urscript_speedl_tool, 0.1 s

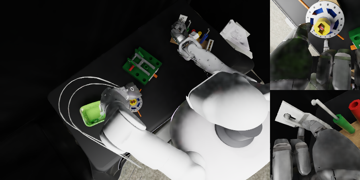R 275 1038 636, 30 5 95, 95 7 -30, 3, tips -37 -90 189, -36 -100 190, -22 -78 94, -2 -80 88, 17 -86 79. L -25 1036 146, -11 99 -13, 64 17 75, 51, tips -57 67 193, -56 129 193, -27 82 91, -7 83 86, 12 89 76. Camera 1208, -1 98 20, 100 1 0

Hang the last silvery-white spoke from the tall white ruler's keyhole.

speedl(in_tool([-0.011, -0.001, 0.012, 0.00, 0.00, 0.00]), a=5) # right
rq_move(255) # right
set_thumb([0.000, 0.000, 0.000]) # right
set_index([0.000, 0.000, 0.000]) # right
set_middle([0.000, 0.000, 0.000]) # right
set_ring([0.000, 0.000, 0.000]) # right
set_little([0.000, 0.000, 0.000]) # right
speedl(in_tool([0.000, 0.000, 0.000, 0.00, 0.00, 0.00]), a=5) # left
rq_move(111) # left
set_thumb([0.000, 0.000, 0.000]) # left
set_index([0.000, 0.000, 0.000]) # left
set_middle([0.000, 0.000, 0.000]) # left
set_ring([0.000, 0.000, 0.000]) # left
set_little([0.000, 0.000, 0.000]) # left
